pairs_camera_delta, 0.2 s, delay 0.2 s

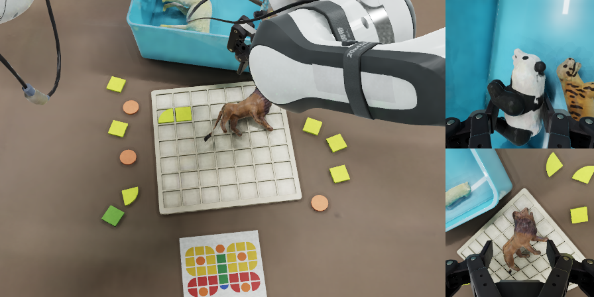R 60 -99 924, -16 36 92, 79 60 -10, 72. L -36 -367 1108, 20 0 98, 3 100 -1, 49. Camera 860, 0 -46 -89

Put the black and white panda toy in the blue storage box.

R: position x=+0 y=+0 z=+0 | L: position x=-1 y=-2 z=+3 rotation rx=-0.1 ry=+0.3 rz=+0.1 grip=-40
